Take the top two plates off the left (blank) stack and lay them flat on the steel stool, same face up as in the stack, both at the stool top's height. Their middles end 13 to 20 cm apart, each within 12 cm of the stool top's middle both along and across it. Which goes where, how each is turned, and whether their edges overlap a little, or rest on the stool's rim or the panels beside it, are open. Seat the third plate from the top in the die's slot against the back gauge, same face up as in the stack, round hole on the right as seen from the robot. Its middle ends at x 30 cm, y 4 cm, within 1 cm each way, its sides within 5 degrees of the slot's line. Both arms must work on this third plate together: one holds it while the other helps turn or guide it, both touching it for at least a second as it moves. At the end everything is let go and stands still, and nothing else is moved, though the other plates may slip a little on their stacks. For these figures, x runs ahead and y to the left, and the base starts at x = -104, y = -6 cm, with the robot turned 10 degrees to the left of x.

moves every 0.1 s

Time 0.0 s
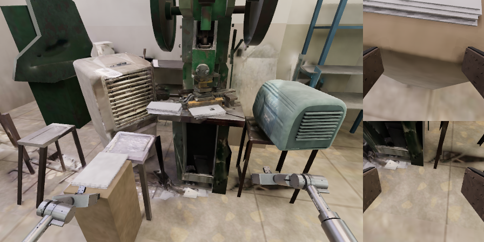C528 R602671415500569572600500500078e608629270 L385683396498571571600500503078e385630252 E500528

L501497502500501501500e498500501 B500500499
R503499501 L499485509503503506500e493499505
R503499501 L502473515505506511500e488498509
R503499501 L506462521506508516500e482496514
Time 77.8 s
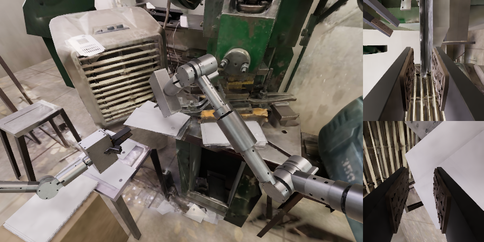C542 R473608396461571559538571440023e561605302 L449624373562498578499600504017e328579287 E500542

L511498508
L510498507
L508499506
L507499506
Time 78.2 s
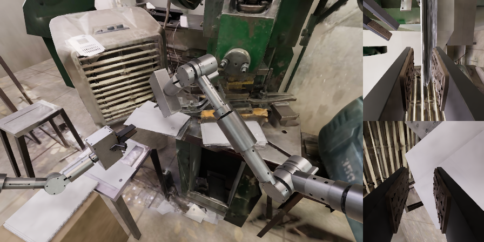C542 R473608396461571559538571440023e561605302 L453624376562498578499600504017e331581289 E500542

L506499507
L505500506
L505500506
L505500506
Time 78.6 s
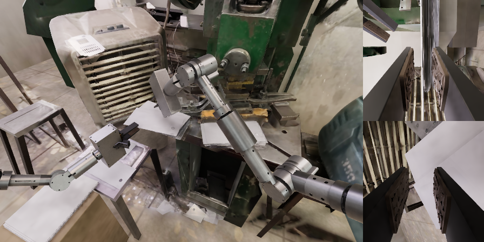C542 R473608396461571559538571440023e561605302 L455624378562498578499600504017e332583291 E500542

L504499505
L504499504
L502500502
L501500501500500500483
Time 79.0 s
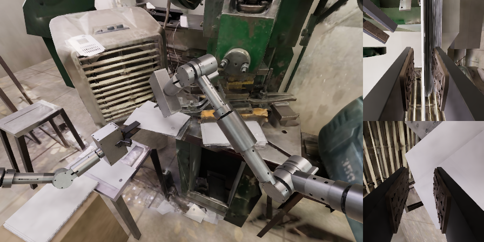C542 R473608396461571559538571440023e561605302 L456623380562497578500600504009e333583292 E500542

L500501500500500500483
hold
hold
hold
L499494499
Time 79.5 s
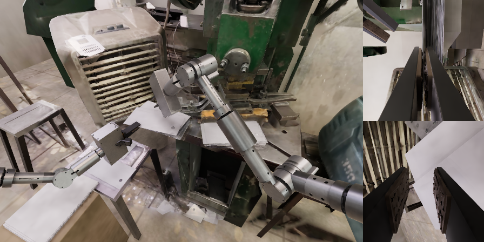C542 R473608396461571559538571440023e561605302 L456623380562497578500600504001e333583292 E500542

L498489498
L498487497
L497490498
L499496499
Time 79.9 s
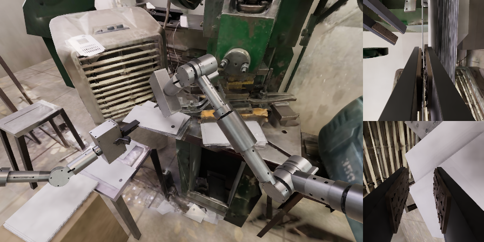C542 R473608396461571559538571440023e561605302 L456619379562498578499600504001e332581291 E500542

hold
hold
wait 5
R504499497501502501500 L504498498499500500499
R509497493502502501500 L508496496498499499499
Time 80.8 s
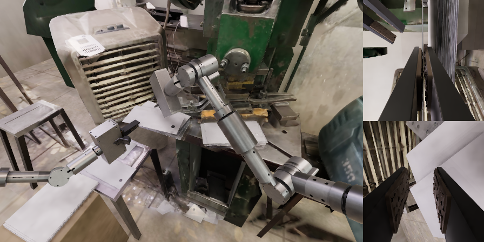C542 R474607395462570560536572440023e562606301 L456619378562499579499600503001e332582291 E500542

R510497491502501501500 L510495495
R510497492503502502500 L510496495498499499499
R511497492503502502500 L509496496497498499499
R506499495 L505497498
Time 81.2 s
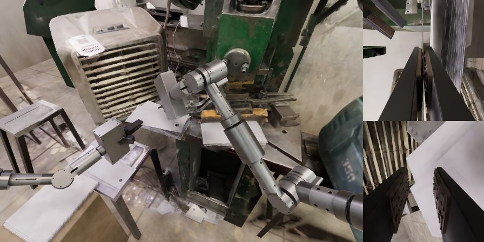C542 R478606392461567564534575442023e564610298 L461617376560500580500600500001e333584291 E500542

R506499495501501500500 L506498497
R510497493502502501500 L509497496
R511497492502502502500 L510496496500499500499
R511498492502502501500 L510496496
